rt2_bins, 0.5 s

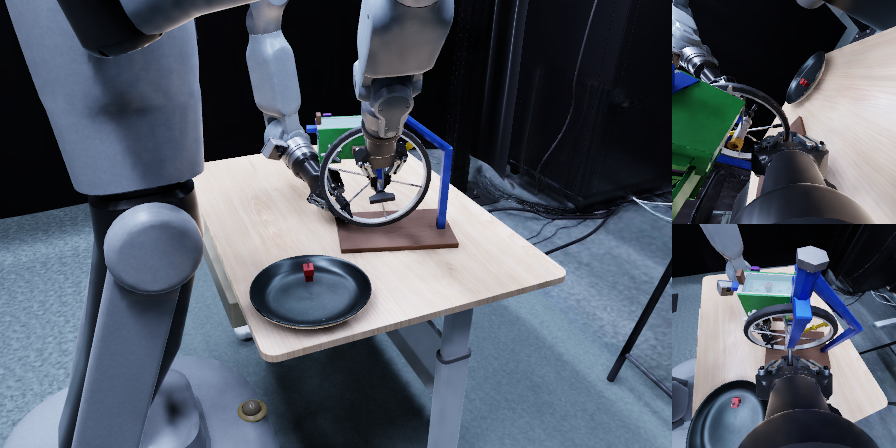R 427 -8 140, 22 45 -86, 95 -29 9, 13. L 393 65 46, 15 -95 -28, -52 16 -84, 14. Camera -24 -905 628, 33 81 -49, 93 -38 -1

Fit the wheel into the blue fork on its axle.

0 126 123 138 128 129 127 195 128 128 128 128 128 128 255
